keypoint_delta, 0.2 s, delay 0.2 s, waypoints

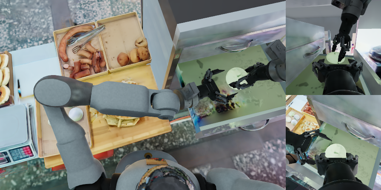R 371 740 312, -23 94 26, 75 0 66, 85. L 343 730 295, 90 21 37, 38 0 -92, 101. Camera 1241, 0 95 31, 100 0 0

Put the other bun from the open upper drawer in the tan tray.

R500500500503500503497501497 L522506511502500498498500506
